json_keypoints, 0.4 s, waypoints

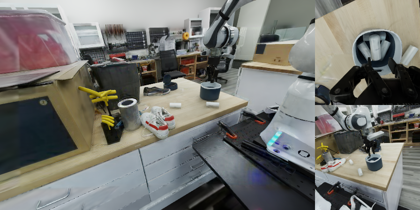R 490 -116 137, 1 1 -100, -92 40 0, 45. Camera -99 557 407, 82 -32 -47, -41 -91 -9
{"arm": {"points": [489.0, -117.0, 257.2, 519.3, -128.5, 137.2, 460.1, -102.7, 137.2]}}

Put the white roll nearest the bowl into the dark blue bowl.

{"arm": {"points": [416.7, -64.4, 271.9, 442.6, -83.3, 151.9, 389.8, -46.5, 151.9]}}
